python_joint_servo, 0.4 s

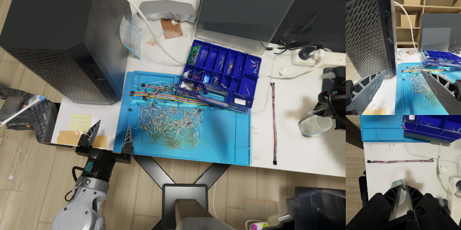R joints -29 -10 24 -105 3 30 81, 359 -338 120, 5 9 -99, 99 -12 4, 9. L joints 156 -71 -110 -141 -25 3 -6, 298 250 135, 95 -14 -27, -14 -99 1, 83. Camera 167 90 743, 27 -1 -96, 2 -100 1
right.servo_j([-0.514, -0.175, 0.422, -1.827, 0.048, 0.517, 1.409])
right.gripper.move(0.009)
left.servo_j([2.731, -1.244, -1.921, -2.463, -0.437, 0.059, -0.103])
left.gripper.move(0.083)

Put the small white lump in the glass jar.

right.servo_j([-0.546, -0.105, 0.471, -1.845, -0.031, 0.541, 1.501])
right.gripper.move(0.000)
